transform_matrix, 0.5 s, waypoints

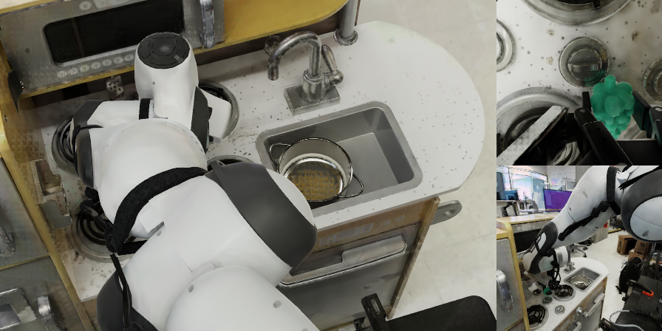R 728 82 97, 9 2 -100, 96 28 9, 41. Camera 1 151 1290, 50 -13 -86, -26 -97 0
matrix: -0.281 0.956 0.088 0.728 0.960 0.281 0.016 0.082 -0.010 0.089 -0.996 0.097; gripper: 0.041

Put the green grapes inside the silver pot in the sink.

matrix: -0.582 0.808 0.088 0.711 0.812 0.584 0.007 0.022 -0.046 0.075 -0.996 0.145; gripper: 0.001
